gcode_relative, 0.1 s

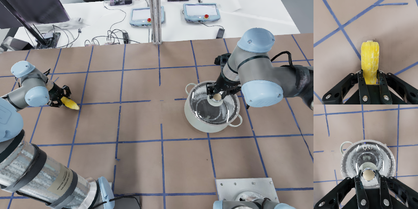R 461 -256 194, 0 0 -100, -6 -100 0, 46. L 559 555 19, -1 0 -100, 86 -51 -1, 40. Camera 160 -6 785, 42 3 -91, -3 -100 -5

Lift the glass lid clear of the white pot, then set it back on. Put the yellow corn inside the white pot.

T1 G91 G1 X-0.4 Y-0.6 Z7.1 A0.0 B0.0 C0.0 S6.0
T2 G91 G1 X-0.5 Y-1.5 Z8.5 A0.0 B0.0 C0.0 S0.4
